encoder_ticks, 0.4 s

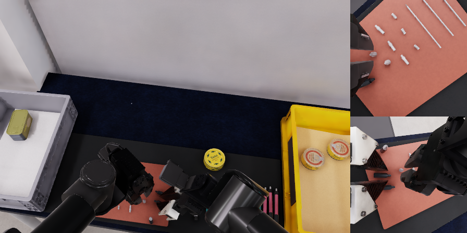R joints -41 -14 68 -66 -15 38 31, 473 72 41, 14 50 -86, 96 -27 0, 21. L joints -33 11 -38 -53 112 16 70, 476 136 38, 5 -4 -100, 78 -62 6, 18. Camera 167 -16 1001, 54 9 -83, 16 -99 0
1583,1894,2820,1296,1876,2478,2404,21,1674,2178,1621,1444,3320,2233,2841,18

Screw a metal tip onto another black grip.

1584,1917,2827,1361,1883,2435,2408,19,1650,2170,1576,1508,3341,2229,2795,17
